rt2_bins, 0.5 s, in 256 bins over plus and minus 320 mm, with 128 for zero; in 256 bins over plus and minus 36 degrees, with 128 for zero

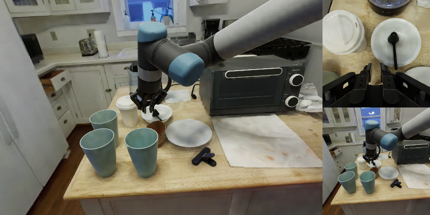R 780 168 105, 34 -7 -94, -39 -92 -7, 17. Camera 302 466 409, 70 -53 -48, -63 -77 -6

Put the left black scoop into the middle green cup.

0 128 115 122 102 86 131 203
